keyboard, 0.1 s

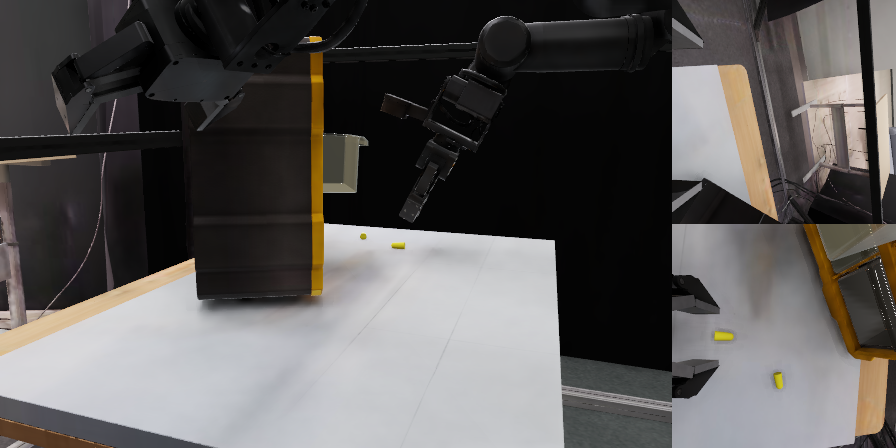R 130 155 941, -42 90 12, 27 -1 96, 44. L -170 9 460, -66 57 49, 59 -1 80, 107. Camera 224, 0 19 98, 100 0 0

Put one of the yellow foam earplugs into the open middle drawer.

R> f1 s1 x2
